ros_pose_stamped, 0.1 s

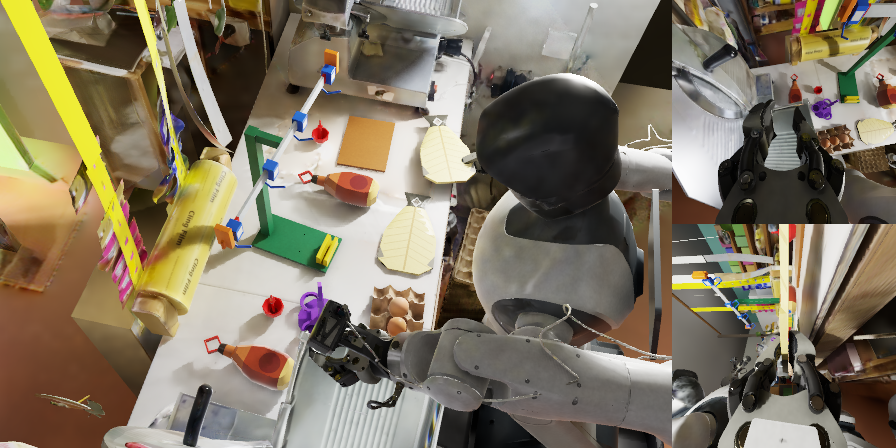R 179 -404 38, 94 34 -1, -1 1 -100, 9. L 352 343 409, 81 -10 -58, -12 -99 0, 23. Camera 239 700 1335, 14 -53 -84, -97 -26 1
right_pose: {position: {x: 0.1795, y: -0.4037, z: 0.0375}, orientation: {x: -0.577, y: 0.412, z: -0.403, w: 0.579}}
right_gripper: {position: 0.0087}
left_pose: {position: {x: 0.3517, y: 0.3428, z: 0.4095}, orientation: {x: 0.887, y: -0.054, z: 0.458, w: 0.030}}
left_gripper: {position: 0.0226}

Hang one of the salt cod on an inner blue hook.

right_pose: {position: {x: 0.1796, y: -0.4038, z: 0.0635}, orientation: {x: -0.578, y: 0.410, z: -0.405, w: 0.577}}
right_gripper: {position: 0.0000}
left_pose: {position: {x: 0.3517, y: 0.3428, z: 0.4094}, orientation: {x: 0.887, y: -0.054, z: 0.458, w: 0.030}}
left_gripper: {position: 0.0235}
